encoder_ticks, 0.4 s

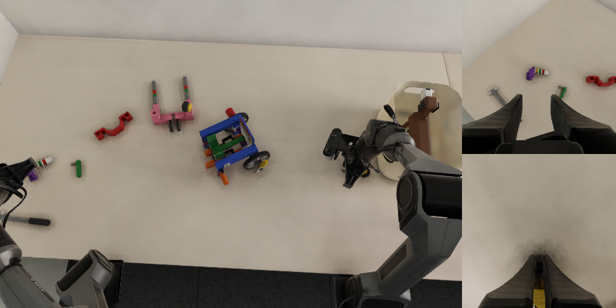R joints -3 111 -58 3 41 -73, 318 -308 13, -1 1 -100, 92 -39 -1, 7. L joints 47 51 -45 -8 52 11, 170 461 250, 47 42 -78, 67 -74 1, 30. Camera -3 0 878, 37 2 -93, 6 -100 0
2012,3314,1388,2079,2520,1220,7,2581,2629,1532,1959,2636,2178,30

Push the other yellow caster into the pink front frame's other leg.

2019,3277,1355,2119,2578,1255,0,2557,2641,1532,1970,2615,2161,38
